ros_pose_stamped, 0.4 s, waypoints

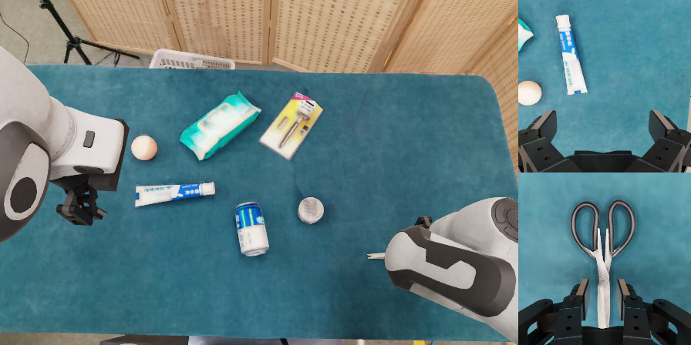R 317 -362 51, 0 0 -100, -99 -10 0, 26. L 334 254 299, 0 -1 -100, -100 -3 0, 85. Camera 173 -10 854, 36 2 -93, 9 -100 1
right_pose: {position: {x: 0.3170, y: -0.3624, z: 0.0511}, orientation: {x: -0.742, y: 0.670, z: 0.001, w: 0.002}}
right_gripper: {position: 0.0262}
left_pose: {position: {x: 0.3337, y: 0.2536, z: 0.2994}, orientation: {x: 0.719, y: -0.695, z: 0.005, w: 0.003}}
left_gripper: {position: 0.0849}

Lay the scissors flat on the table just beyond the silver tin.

right_pose: {position: {x: 0.3169, y: -0.3639, z: 0.0193}, orientation: {x: -0.745, y: 0.667, z: 0.001, w: 0.001}}
right_gripper: {position: 0.0263}
